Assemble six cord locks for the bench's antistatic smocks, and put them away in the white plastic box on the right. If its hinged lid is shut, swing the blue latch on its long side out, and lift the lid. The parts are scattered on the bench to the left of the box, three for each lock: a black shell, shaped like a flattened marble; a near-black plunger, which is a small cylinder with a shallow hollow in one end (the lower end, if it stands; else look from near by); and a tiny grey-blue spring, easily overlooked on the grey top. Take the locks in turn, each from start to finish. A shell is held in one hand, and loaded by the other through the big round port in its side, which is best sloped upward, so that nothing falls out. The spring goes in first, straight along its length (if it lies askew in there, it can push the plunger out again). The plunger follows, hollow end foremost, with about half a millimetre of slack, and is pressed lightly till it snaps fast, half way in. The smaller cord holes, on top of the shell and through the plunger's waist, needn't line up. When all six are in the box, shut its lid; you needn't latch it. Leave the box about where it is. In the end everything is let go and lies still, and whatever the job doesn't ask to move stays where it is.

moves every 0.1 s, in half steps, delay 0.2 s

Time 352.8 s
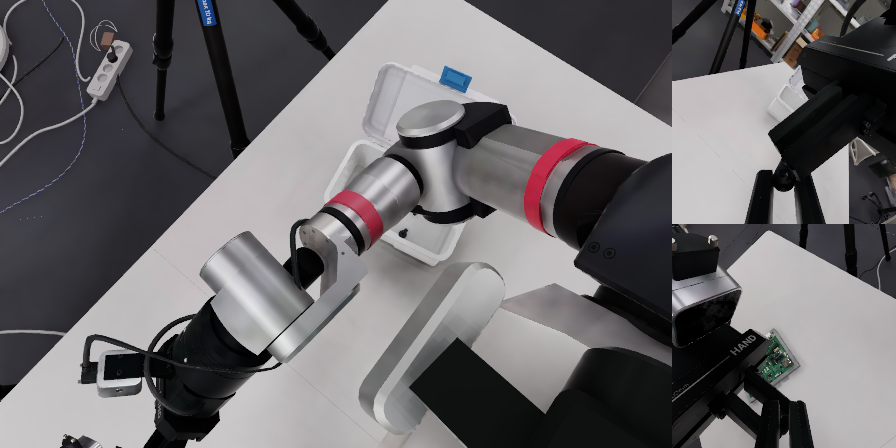C571 R447662244442568455478540589006e530631314 L453668243536529588578438489014e455609144

R502504496496496488494
R502502496494496489494
R503502495494496489494
R503502495496494488494
R503504495497494490494
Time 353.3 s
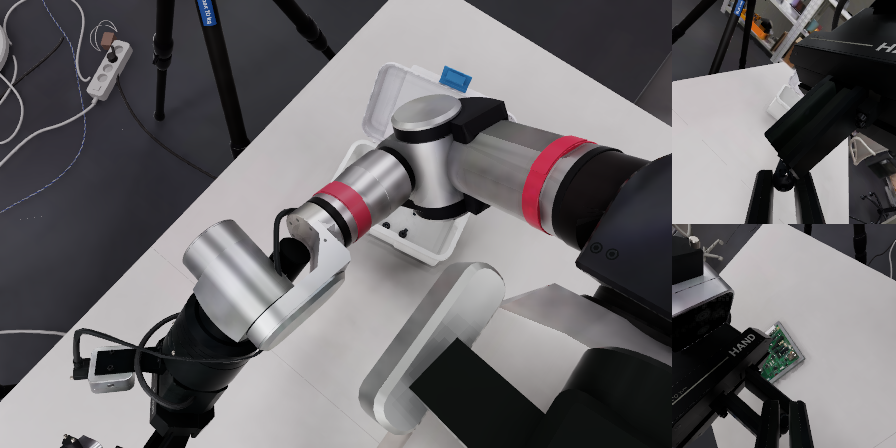C571 R447662244449571451479545587006e528629315 L453668243536529588578438489014e455609144

R503504495497496490494
R503504495497496490494
R503504495497496490494
R503504495495496491494
R503504495495496491494
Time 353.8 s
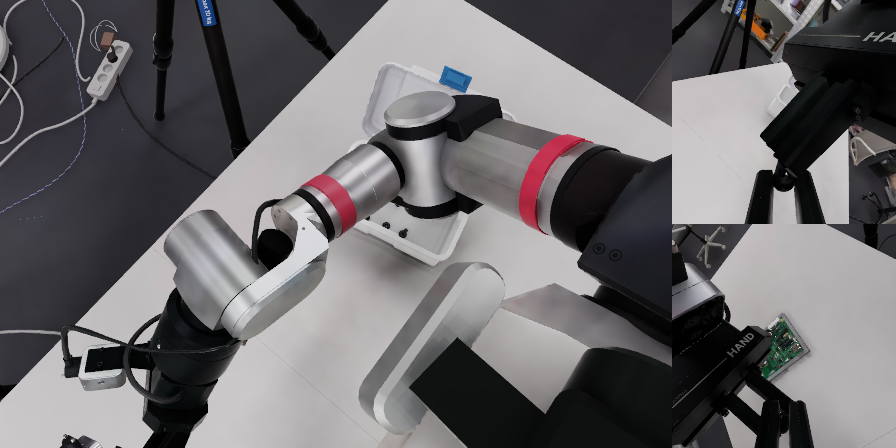C571 R447662244456573448480549585006e526627314 L452668243536529588578438489014e455609144

R503504495497496490494e488486502
R505504493497496490494e486484501
R505504493497496490494
R505504493495496491494
R505504493495496491494
